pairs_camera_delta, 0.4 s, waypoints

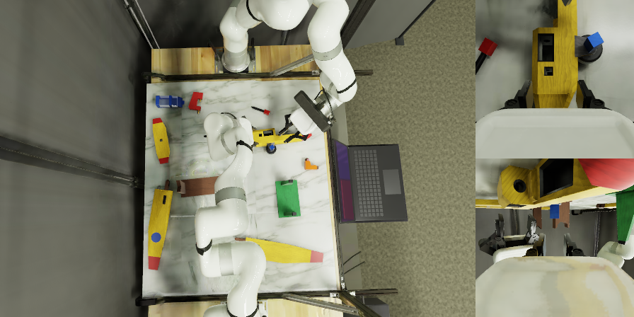R 183 -85 1216, -77 62 15, 61 78 -14, 27. L 65 -89 1250, 49 8 87, 14 98 -17, 55. Camera 1284, 0 -17 -98

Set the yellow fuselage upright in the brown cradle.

R: position x=+0 y=+0 z=+0 rotation rx=+0.0 ry=+0.0 rz=+0.0 grip=+1 | L: position x=+0 y=-1 z=-1 rotation rx=+0.0 ry=+0.0 rz=-0.1 grip=+33
